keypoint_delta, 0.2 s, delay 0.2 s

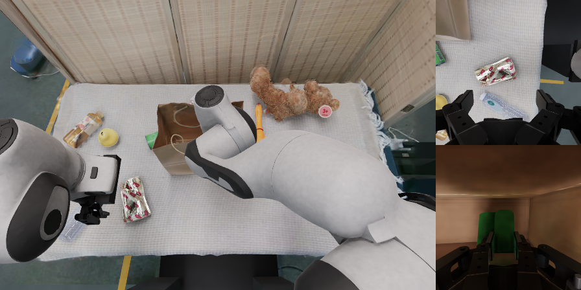R 13 770 315, 10 99 1, 99 -10 6, 25. L -274 577 114, 0 100 0, 2 0 -100, 85. Camera 892, 0 92 39, 100 0 0

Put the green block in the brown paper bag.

R500499500483502499517499501
